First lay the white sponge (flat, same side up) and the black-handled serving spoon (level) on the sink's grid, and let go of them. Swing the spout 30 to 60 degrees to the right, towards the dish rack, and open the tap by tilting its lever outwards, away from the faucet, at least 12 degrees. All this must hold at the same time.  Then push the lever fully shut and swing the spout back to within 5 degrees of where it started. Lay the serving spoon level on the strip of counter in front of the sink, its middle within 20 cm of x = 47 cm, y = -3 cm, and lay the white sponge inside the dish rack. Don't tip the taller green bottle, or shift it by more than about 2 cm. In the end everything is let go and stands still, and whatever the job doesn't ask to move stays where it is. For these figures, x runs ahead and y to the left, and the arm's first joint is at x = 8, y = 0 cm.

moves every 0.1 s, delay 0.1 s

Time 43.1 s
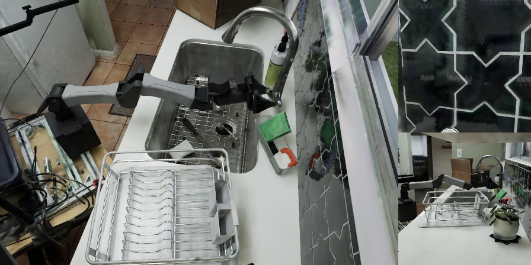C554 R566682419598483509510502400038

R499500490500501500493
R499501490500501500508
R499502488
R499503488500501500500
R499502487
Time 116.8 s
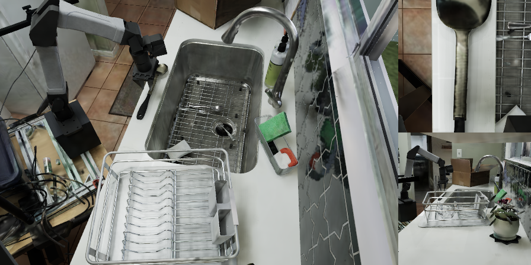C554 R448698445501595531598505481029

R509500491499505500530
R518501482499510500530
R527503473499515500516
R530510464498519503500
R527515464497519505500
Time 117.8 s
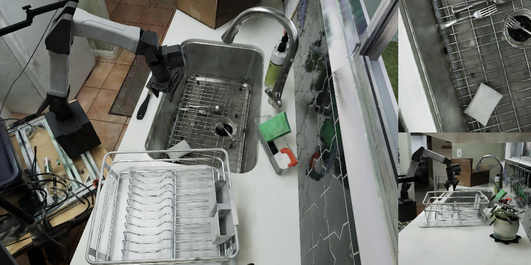C554 R468696427514595528587501450058

R518531470497521506500
R513540473497520505500
R511545477497520504500
R507552479498520505500
R498544484498516507500
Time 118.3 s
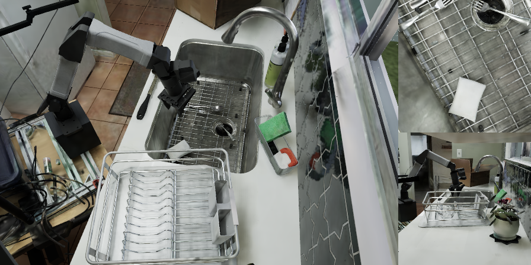C554 R477706419520595523574500433058

R492548486498515508500
R491553487498514507500
R489563487499515508500
R482557487499513510500
R480558488499511510500
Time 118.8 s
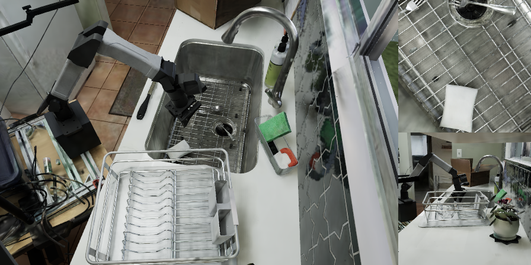C554 R479720417522595520564501423058

R483557490499509508500
R482561491499508508500
R477556491499507509500
R477552492499506509500
R480545492498505507500
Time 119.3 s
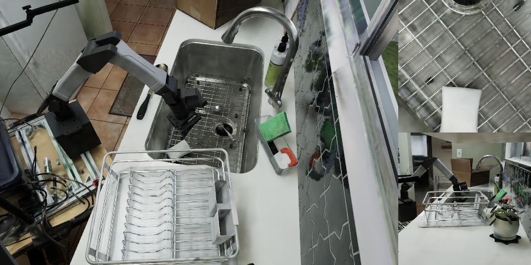C554 R479734416522596519560502420058

R481543492498504507500
R478541492499504508500
R478538493499504507500
R479535493499504507500
R479533493499504507500
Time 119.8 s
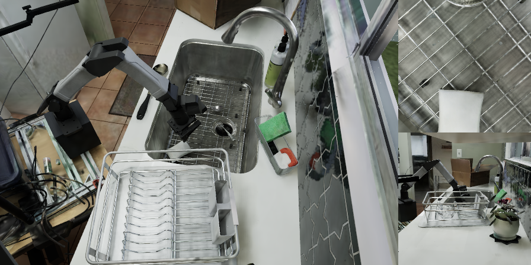C554 R479741416523596518560501420058

R479533493499504507500
R479532493499504507500
R478532493499504507500
R478530493499504507500
R478527493499504507500
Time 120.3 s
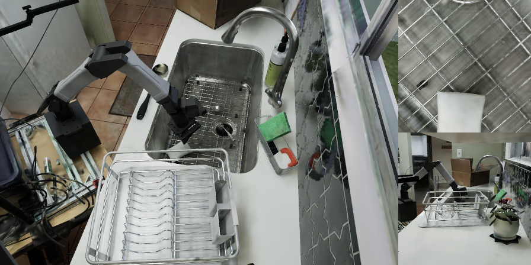C554 R478744416523596518560501420058

R479525493499504507500
R479523493499504507500
R479523493499503507500
R481520494499503506500
R489511495499502503500
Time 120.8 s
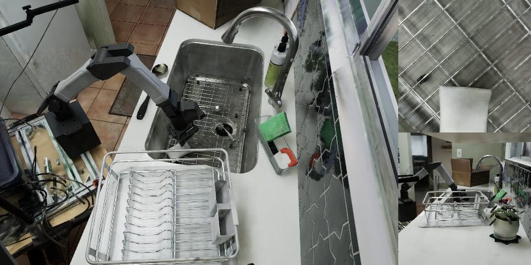C554 R473749415517597517558504418058

R498503498
R503498500
R502498500
R502498500
R502498500
R502498500
R502498500
R502498500
R502498500
R502498501
R502498500
R502499500
R502499500
R501499500
R501499500
hold
R499505499500500500517
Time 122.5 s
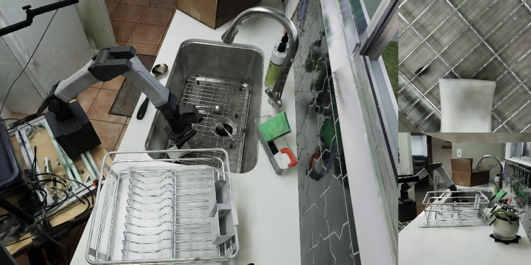C554 R473751414517597516557504418058

R498512498500501500517
R496520497500502501507
R492529497500502503500
R488527498500502505500
R491523500500502504500
